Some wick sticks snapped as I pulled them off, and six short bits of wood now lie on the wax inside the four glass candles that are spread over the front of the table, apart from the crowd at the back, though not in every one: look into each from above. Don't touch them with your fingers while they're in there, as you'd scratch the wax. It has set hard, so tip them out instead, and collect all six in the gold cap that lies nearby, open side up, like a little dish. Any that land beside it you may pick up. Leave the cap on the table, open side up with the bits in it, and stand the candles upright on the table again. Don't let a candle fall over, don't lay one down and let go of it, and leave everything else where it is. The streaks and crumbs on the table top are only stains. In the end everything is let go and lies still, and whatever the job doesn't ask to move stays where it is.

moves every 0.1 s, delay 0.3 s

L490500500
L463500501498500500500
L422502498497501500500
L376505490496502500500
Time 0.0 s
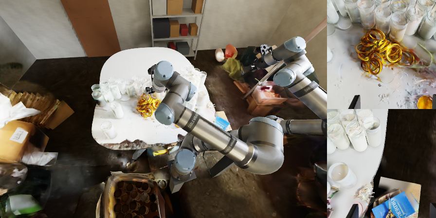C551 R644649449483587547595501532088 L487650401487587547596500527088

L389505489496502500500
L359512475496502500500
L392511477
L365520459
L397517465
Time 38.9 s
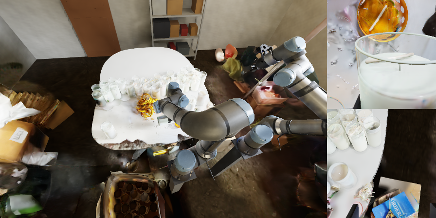C551 R644649449483587547595501532088 L506732403489597476517478404079

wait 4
L499502500499500501490
L499504500499500503490
L499508500498500510490
L500511500497500517490
L501509500496500523490
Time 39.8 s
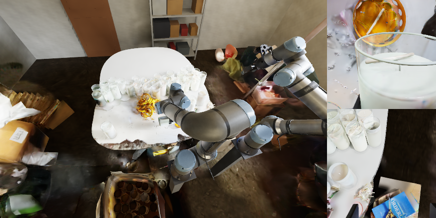C551 R644649449483587547595501532088 L508733403488596476516478404079

L502506499495500527490
L503500500495500529490
L504495500494500531490
L507490502494500531490
L509487503495500531490
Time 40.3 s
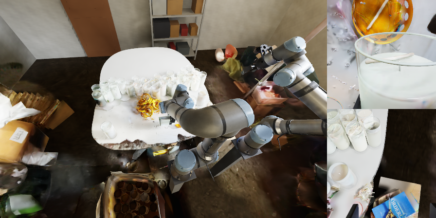C551 R644649449483587547595501532088 L508735403474593474519478404079

L512485504495501531490
L514485504495501531490
L513486504496501527490
L512489504496501523490
L510491503497501518490
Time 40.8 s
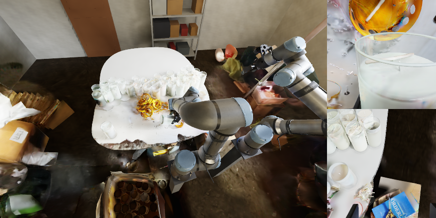C551 R644649449483587547595501532088 L510733402444576468527479406079

L508493503497500515490
L507494502498500512490
L505495502498500509490
L505496502499500508490
L504497502499500507490
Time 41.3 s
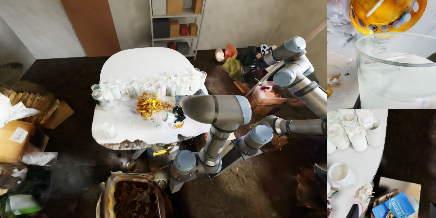C551 R644649449483587547595501532088 L513730403428560465530482406079

L504497502499500507490
L504497501499500507490
L504497501499500507490
L504498501499500506490
L504498501499500506490
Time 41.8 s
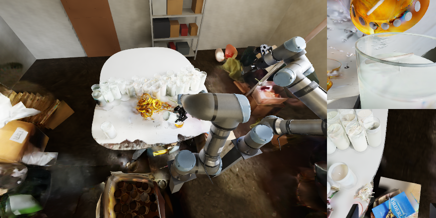C551 R644649449483587547595501532088 L515728404423554464532484407079

L504498501499501506490
L504498501499501506490
L503498501499501505490
L503498501499500505490
L503498501499500505490
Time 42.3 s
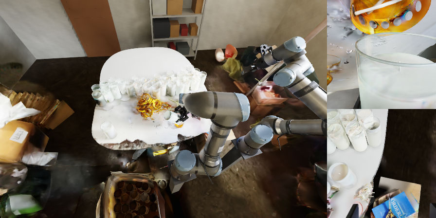C551 R644649449483587547595501532088 L516728404421549464533485407079

L503498501499500505490
L503498501499500505490
L502499501499500504490
L502499501499500503490
hold
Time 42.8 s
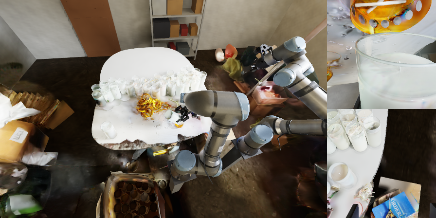C551 R644649449483587547595501532088 L517727404418543464534486407079

hold
hold
hold
hold
hold
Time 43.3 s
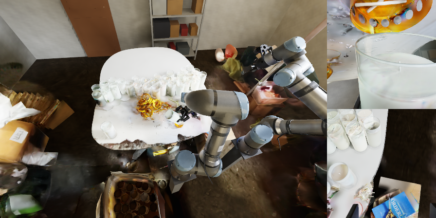C551 R644649449483587547595501532088 L517727404416541463534486407079

hold
L498500499499499498490
L492500497497495495490
L485499494493489490490
L476498491490481483490
L468496488487474475490
L462493486485468467490
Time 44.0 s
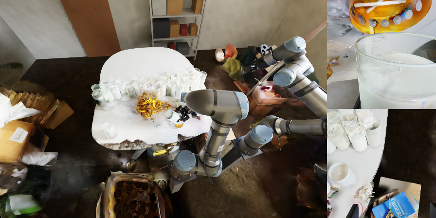C551 R644649449483587547595501532088 L517727404417541462535484408079

L459489485486464459490
L456484487490461452490
L454478491496459446490
L452471497504459443490
L448464503513459442490
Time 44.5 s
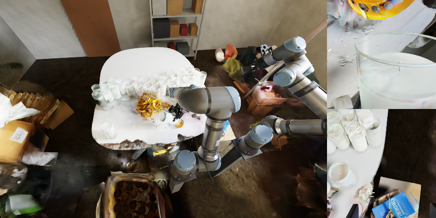C551 R644649449483587547595501532088 L507726400444553436551461423079

L444457509521460444490
L438451513529462448490
L433446516535464454490
L430444516538467461490
L429445514539471470490
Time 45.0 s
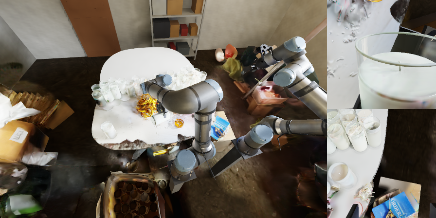C551 R644649449483587547595501532088 L493718400511568428547433443079

L433449511537475477490
L442456507531479484490
L455466504524485490490
L470477502516490494490
L483485501509494497490
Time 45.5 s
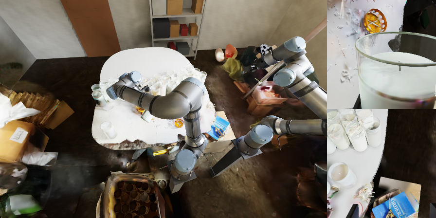C551 R644649449483587547595501532088 L473703404558574466541437433079

L491492501505497499490
L496495501502498500490
L498497501
L499498500
hold
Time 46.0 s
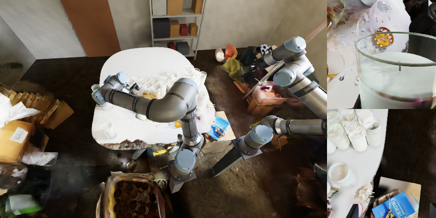C551 R644649449483587547595501532088 L464696405566573485544446428079

hold
L497501504502500498490
L487506514507498494490
L471514529515496488490
L450525544524493482490
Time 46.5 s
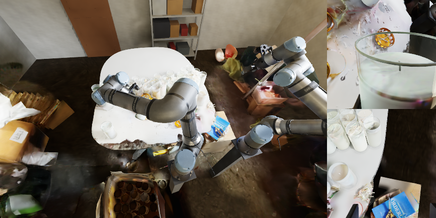C551 R644649449483587547595501532088 L464695405566574486545446428079

L427536557534489478490
L405547565542485477490
L420540552534487482490
L406548550537483484490
L396555545539479487490
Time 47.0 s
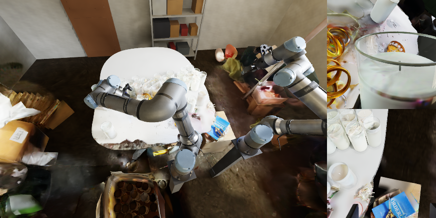C551 R644649449483587547595501532088 L453700415576565502542454422079

L415546534531482490490
L405553529532479493490
L405556522531478495490
L408556517528478497490
L423548511523482499490
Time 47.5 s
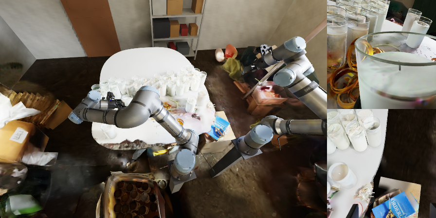C551 R644649449483587547595501532088 L426713430581544538551478417079

L447535506515487500490
L468523503509492500490
L484513501505496500490
L493508501502498500490
L498505501
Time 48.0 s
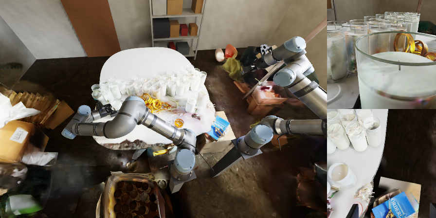C551 R644649449483587547595501532088 L401727435572528563566498425079

L500504501
L500503500
L501503500
L501502500
hold
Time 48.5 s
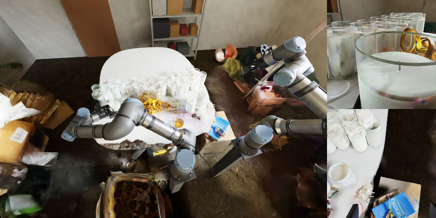C551 R644649449483587547595501532088 L398729435570526566568500427079

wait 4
L501501500
L501502501
L501505501
L500508502
L500510501
L500511501
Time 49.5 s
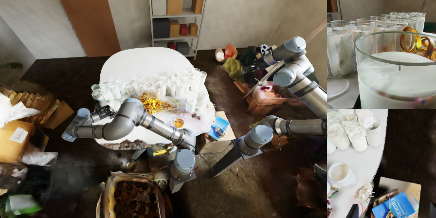C551 R644649449483587547595501532088 L398730435571526566568500427079

L500510501
L500508501
L500506501
L500504501
L499502501501500500514
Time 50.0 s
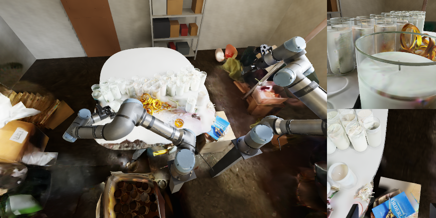C551 R644649449483587547595501532088 L399733435571526566568500427079

L499501500501500500509
L499500500501500500509
L499499500500500500509
L497498498500500500509
L496498497
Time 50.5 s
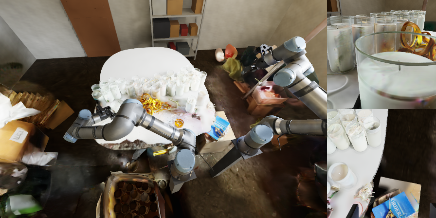C551 R644649449483587547595501532088 L399734436571526566568500427079

L493496493
L490494490
L488491487
L487490486
L487488486
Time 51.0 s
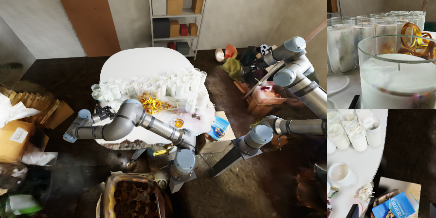C551 R644649449483587547595501532088 L398733435571526566568500427087

L487487486499500501500
L487486486496500503500
L487485487494500506500
L488484487491500509500
L488481488489500512500
